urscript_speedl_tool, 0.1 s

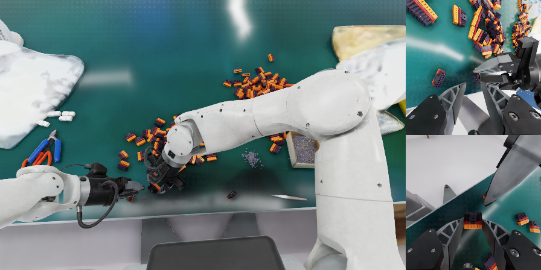R -153 664 173, -47 81 -34, -76 -18 63, 32. L -201 632 146, 63 75 21, 71 -66 23, 30. Camera 713, 0 88 48, 100 0 0

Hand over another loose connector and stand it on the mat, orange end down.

speedl(in_tool([0.024, 0.002, 0.020, -0.31, 0.25, 0.65]), a=5) # right
rq_move(174) # right
speedl(in_tool([0.000, 0.000, 0.000, 0.00, 0.00, 0.00]), a=5) # left
rq_move(157) # left
